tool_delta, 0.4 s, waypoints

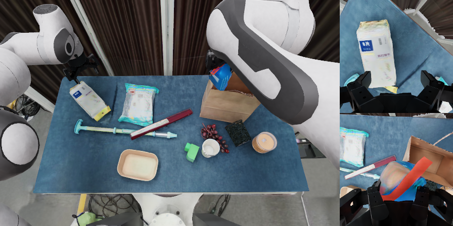R 161 507 376, -13 99 4, 99 12 10, 51. L -378 716 503, -1 100 -5, 77 4 64, 85. Camera 872, 0 91 41, 100 1 0

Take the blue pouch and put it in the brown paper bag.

R521590488485497536500 L613445561495547507501
